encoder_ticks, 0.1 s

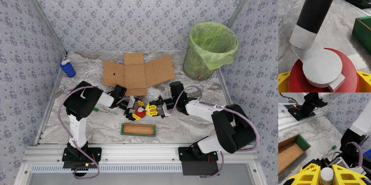R joints 24 85 34 7 -75 -84, 193 -43 142, -23 96 -18, 71 29 65, 13. L joints -30 119 49 12 68 57, 238 -6 14, -29 -90 -32, -95 31 -1, 70. Camera -112 -1 853, 50 0 -87, 0 -100 -1
2318,3017,2434,2132,1189,1092,13,1710,3407,2605,2189,2827,2694,70

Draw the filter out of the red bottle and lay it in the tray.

2319,2965,2471,2087,1190,1091,0,1715,3371,2613,2108,2791,2708,59
